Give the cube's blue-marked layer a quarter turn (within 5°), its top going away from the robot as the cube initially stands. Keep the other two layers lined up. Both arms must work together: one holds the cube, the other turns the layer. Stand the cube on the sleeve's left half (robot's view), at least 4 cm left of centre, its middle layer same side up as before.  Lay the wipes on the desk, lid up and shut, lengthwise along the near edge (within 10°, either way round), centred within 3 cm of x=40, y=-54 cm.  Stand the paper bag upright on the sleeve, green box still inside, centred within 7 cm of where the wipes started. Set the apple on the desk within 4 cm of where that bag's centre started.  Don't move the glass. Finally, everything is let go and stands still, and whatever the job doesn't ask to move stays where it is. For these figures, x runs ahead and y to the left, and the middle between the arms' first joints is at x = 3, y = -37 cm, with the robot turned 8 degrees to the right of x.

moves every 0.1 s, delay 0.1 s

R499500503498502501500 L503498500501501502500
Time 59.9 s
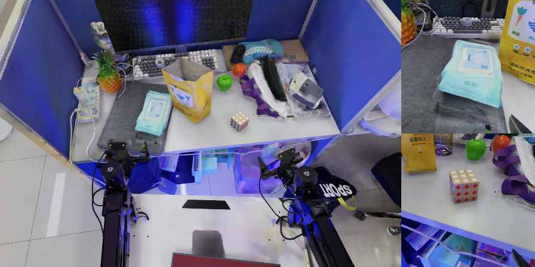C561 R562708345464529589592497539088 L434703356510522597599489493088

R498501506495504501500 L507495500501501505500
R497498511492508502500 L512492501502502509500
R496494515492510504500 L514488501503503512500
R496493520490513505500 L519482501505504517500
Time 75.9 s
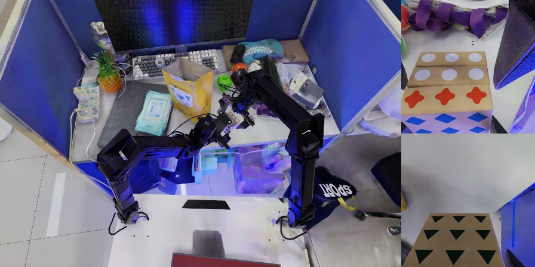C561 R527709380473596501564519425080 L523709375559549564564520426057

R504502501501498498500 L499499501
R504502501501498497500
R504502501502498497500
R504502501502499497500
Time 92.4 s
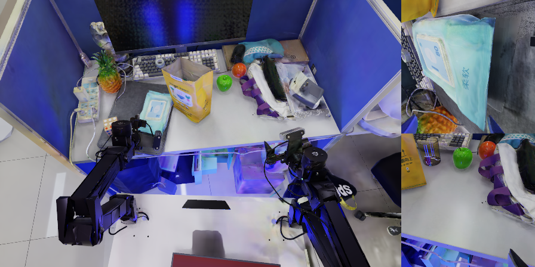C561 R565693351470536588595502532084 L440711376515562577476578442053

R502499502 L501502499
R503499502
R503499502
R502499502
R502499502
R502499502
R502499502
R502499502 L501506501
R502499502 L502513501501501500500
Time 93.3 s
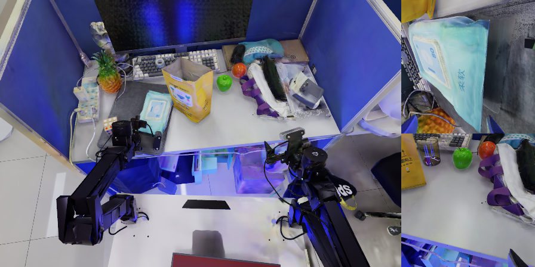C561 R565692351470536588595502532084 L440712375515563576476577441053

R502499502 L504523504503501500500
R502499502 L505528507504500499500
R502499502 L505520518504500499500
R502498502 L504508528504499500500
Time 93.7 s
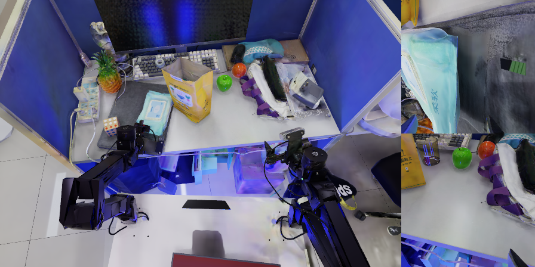C561 R565693351470536588595501532084 L442721376517563576475577442053

R502498502 L503501530504498500500
R502498502 L502500525503498500500
R501498502 L501501517
R501498502 L501501512
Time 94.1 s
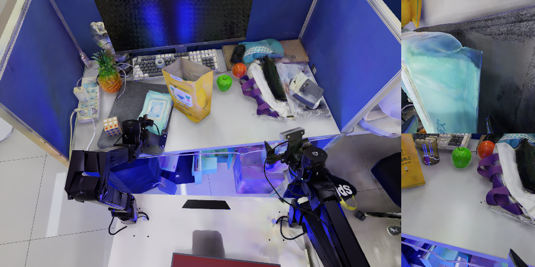C561 R566693352470536588595501532084 L444724386517561578475579444053

R501498502 L500500508
R501498501 L499500506
R501498501 L499500504501499499460
R501498502 L499499502501499499460
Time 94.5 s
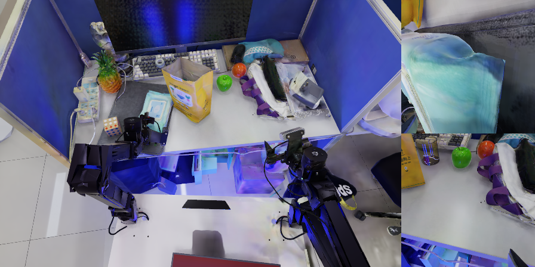C561 R566693352470536588595501532084 L444724388517561578475579444047

R501498502 L499498501501499499460
R502498502 L499498501501499500462
R502498502 L500498501501499500463
R501498501 L499498501501499500464
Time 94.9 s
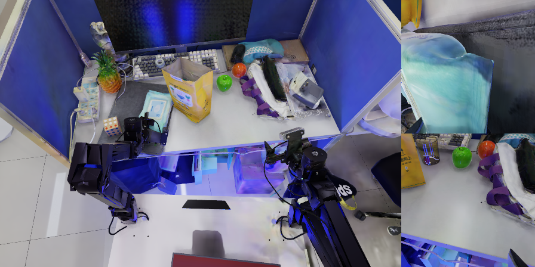C561 R565693352470536588595501532084 L444725388517561577475579443037

R501498501 L499498501501499500464
R502498502 L497491501503499499490
R502498502 L496485500505499499490
R501499502 L493473498509499498490
R501498501 L489465497512499498466
R501498502 L482453496518500498468
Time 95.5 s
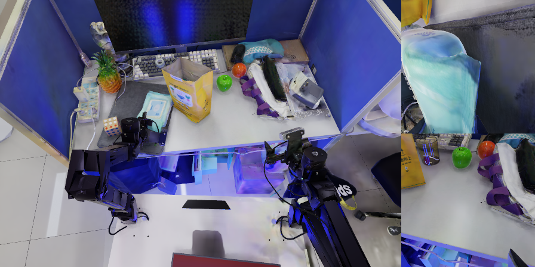C561 R565693352470536588595501532084 L443720387517558580477581446032

R502498502 L477444496522500497470
R502498502 L485456500518501498472
R502498501 L496470506513502499473
R501498501 L503479507509502500475
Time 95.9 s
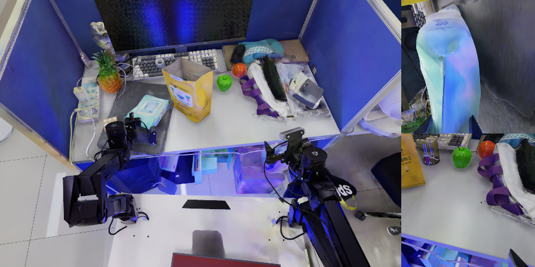C561 R565693352470536588595501532084 L435710384516547587481588456025

R501498501 L504479508509502500477
R501499502 L502479508509502500477
R502499502 L501479508509501500478
R502498502 L502479508509501500490
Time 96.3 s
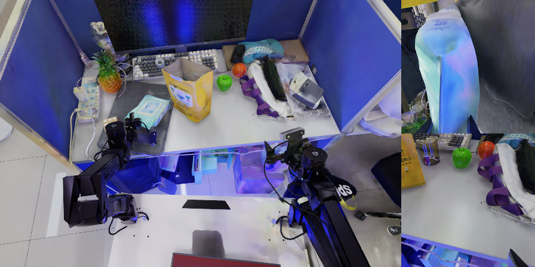C561 R565693352470536588595501532084 L435710384517547587480588457023

R501498501 L502479508509501500490
R501498501 L501479508509501500490
R502498502 L501479508509501500490
R502499502 L501479508509501500490
R501499501 L501479508509501500490
R501498501 L501480508509501500490
R502498502 L501481508508501500490
R502499502 L501485506507501500490
R501499501 L501488505505501500490
R501498501 L501488505505501500490
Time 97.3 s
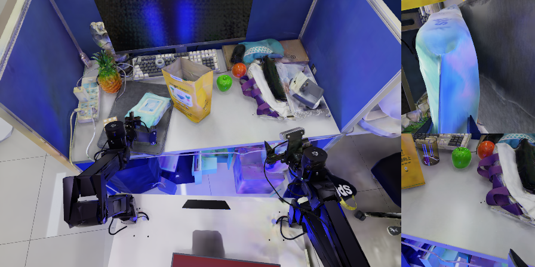C561 R565693352470536588595501532084 L436708384518544588480589460023

R501498501 L501488504505500500490
R501499501 L500488504505500500490
R501499502 L499489505505500500490
R501499502 L499490505504500500490
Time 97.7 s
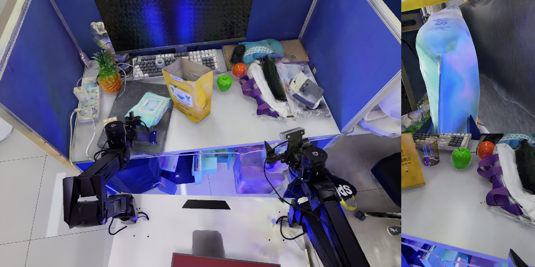C561 R565693352470536588595501532084 L436708384518543588480590460023

R502499502 L500489504504500500490
R502498502 L500490504504500500490
R501498501 L500490504504500500490
R501498501 L500490505505500500490
R502498501 L490491493504501500490
R502499502 L481491482504501500490
R501499502 L479495472503503500490
R501499501 L483498469502505500490
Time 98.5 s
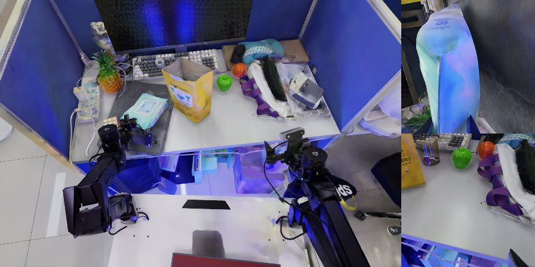C561 R565693352470536588595501532084 L431706380518542589481590462023

R502498501 L490499471502507500490
R502498502 L508497472502511500490
R501499501 L523495472502515500490
L528496476501516499490
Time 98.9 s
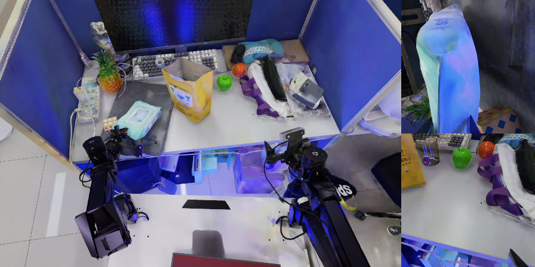C561 R565693352470536588595501532084 L426706369522541589478591464023

R501499501 L533497478500517499490
R502499502 L535498478500516499490
R502499502 L538497477500516499490
L532498483500514498490
